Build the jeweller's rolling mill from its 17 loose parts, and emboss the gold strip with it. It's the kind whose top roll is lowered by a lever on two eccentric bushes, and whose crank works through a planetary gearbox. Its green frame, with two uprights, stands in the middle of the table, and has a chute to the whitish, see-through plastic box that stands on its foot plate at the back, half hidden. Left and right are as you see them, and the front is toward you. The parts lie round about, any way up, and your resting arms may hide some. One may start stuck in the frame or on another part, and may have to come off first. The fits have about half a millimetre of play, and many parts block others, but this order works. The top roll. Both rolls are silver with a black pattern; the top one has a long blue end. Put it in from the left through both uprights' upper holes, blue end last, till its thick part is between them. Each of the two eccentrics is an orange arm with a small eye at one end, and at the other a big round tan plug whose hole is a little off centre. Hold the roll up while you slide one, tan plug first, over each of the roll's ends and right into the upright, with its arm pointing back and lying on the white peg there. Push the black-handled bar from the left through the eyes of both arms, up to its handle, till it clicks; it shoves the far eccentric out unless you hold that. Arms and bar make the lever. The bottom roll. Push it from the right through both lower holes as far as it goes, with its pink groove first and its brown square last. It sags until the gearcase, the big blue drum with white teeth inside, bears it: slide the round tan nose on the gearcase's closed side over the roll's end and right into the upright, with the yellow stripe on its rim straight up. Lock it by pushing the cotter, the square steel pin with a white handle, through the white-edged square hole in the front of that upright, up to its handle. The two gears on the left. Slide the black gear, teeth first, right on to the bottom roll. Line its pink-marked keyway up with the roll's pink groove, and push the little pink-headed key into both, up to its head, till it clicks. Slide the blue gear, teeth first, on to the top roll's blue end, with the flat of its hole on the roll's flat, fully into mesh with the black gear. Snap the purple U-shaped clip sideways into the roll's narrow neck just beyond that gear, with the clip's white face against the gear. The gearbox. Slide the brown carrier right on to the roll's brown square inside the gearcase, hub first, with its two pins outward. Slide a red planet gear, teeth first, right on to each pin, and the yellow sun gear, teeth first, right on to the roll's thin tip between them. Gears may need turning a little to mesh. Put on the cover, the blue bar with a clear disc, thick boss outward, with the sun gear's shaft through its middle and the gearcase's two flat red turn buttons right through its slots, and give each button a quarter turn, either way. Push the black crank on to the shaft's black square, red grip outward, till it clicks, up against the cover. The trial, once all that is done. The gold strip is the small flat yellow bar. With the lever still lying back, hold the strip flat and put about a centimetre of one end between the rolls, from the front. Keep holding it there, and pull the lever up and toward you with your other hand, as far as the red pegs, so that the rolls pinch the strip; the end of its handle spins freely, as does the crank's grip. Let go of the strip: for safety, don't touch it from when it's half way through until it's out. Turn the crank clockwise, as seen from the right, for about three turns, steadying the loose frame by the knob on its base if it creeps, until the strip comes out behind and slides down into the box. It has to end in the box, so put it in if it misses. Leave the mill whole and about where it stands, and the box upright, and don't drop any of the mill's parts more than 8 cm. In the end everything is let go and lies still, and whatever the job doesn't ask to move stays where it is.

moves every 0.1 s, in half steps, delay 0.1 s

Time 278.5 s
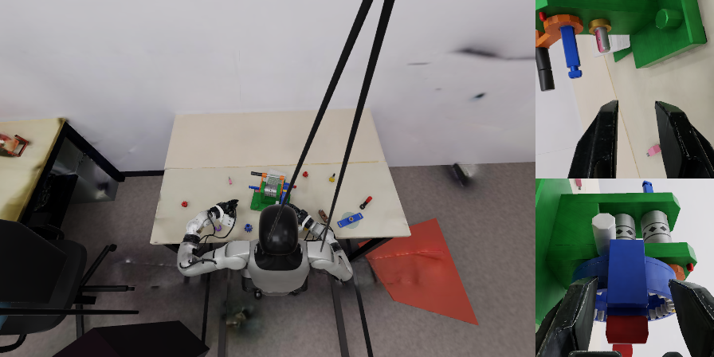C562 R519755355424499565502400501046e570747283 L462751357566546560474588461023e425723286

L482486501499496494500
L482486501499496494500
L482486501499496494500
L484490499499496496500
